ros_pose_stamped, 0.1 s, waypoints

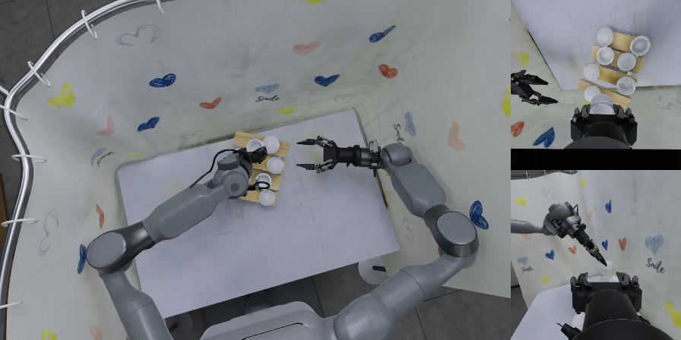R 502 -267 293, 31 95 -8, 94 -32 -14, 76. L 563 -136 277, 41 -37 -83, 26 92 -28, 61. Camera 245 -47 1587, 19 -5 -98, -27 -96 0
right_pose: {position: {x: 0.5025, y: -0.2672, z: 0.2931}, orientation: {x: -0.626, y: -0.387, z: -0.520, w: 0.434}}
right_gripper: {position: 0.0755}
left_pose: {position: {x: 0.5627, y: -0.1364, z: 0.2770}, orientation: {x: 0.095, y: 0.953, z: -0.172, w: 0.231}}
left_gripper: {position: 0.0607}

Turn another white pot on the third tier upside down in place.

right_pose: {position: {x: 0.5029, y: -0.2679, z: 0.2932}, orientation: {x: -0.626, y: -0.386, z: -0.520, w: 0.434}}
right_gripper: {position: 0.0762}
left_pose: {position: {x: 0.5555, y: -0.1537, z: 0.2809}, orientation: {x: 0.068, y: 0.953, z: -0.205, w: 0.211}}
left_gripper: {position: 0.0535}
